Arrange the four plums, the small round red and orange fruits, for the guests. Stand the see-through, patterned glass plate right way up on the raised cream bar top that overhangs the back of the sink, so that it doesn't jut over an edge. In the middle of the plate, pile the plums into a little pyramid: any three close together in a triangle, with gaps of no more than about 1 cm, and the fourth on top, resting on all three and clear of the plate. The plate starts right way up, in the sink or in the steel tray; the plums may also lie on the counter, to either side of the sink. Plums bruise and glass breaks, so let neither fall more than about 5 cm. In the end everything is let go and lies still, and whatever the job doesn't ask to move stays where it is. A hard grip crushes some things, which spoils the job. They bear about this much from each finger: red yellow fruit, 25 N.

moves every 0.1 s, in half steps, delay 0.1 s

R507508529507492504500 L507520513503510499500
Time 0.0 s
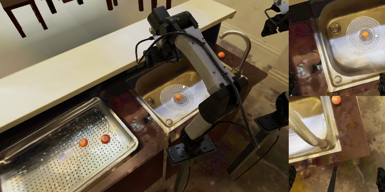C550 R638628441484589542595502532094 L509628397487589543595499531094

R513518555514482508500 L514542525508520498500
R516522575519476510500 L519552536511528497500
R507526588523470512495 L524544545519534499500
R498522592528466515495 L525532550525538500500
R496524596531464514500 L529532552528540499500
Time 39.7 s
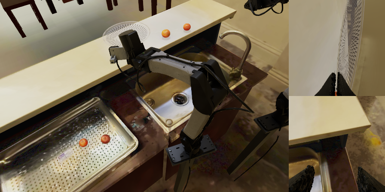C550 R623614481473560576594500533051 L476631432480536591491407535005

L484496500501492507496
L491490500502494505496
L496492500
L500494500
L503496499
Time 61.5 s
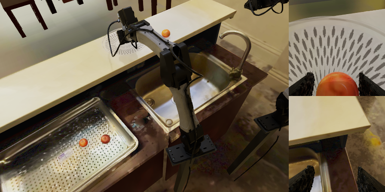C550 R623614481473559576594500533051 L467642466471561574593499537051

L509442466
L521430441
L548436433496506498506
L575428433497514501506
L590430442497520501500
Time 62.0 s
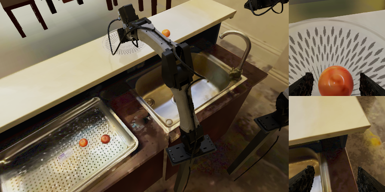C550 R623614481473559576594500533051 L470633461471559575593499536057

L575454454496520500500
L584472466494524499508
L590482469492526498508
L604480467492530498500
L584474470496524500500
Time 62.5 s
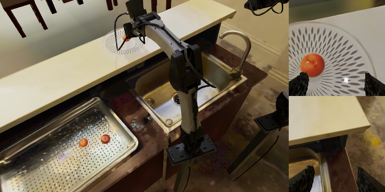C550 R623614481473559576594500533051 L482628459480560578596499526064

L586468471499524502508
L588470472499526502508
L603474474496530503500
L580476475496524503500
L581482476497524501508
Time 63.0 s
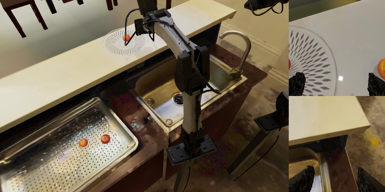C550 R623614481473559576594500533051 L498624459491559580599499512071

L580488477497524501508
L590490480497526501500
L581488480499524502500
L559496484499518502500
L538504489499514502500
